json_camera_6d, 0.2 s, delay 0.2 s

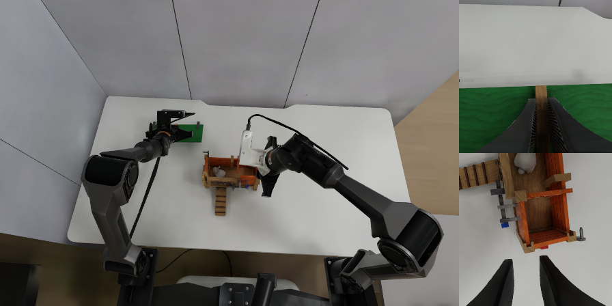R 88 52 796, -24 25 94, 14 -95 29, 20. L -207 -92 1033, 6 -33 94, 100 1 -7, 9. Camera 968, 1 -42 -91
{"right": {"position": [0.088, 0.052, 0.796], "rotation": [-0.961, -0.200, -0.193, 0.139, -0.947, 0.289], "gripper": 0.020}, "left": {"position": [-0.207, -0.092, 1.033], "rotation": [-0.017, -0.943, -0.333, 0.998, 0.006, -0.066], "gripper": 0.009}}

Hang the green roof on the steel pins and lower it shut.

{"right": {"position": [0.118, 0.034, 0.753], "rotation": [-0.927, -0.279, -0.251, 0.225, -0.949, 0.221], "gripper": 0.020}, "left": {"position": [-0.148, -0.096, 1.007], "rotation": [0.003, -0.963, -0.269, 0.984, 0.051, -0.171], "gripper": 0.000}}
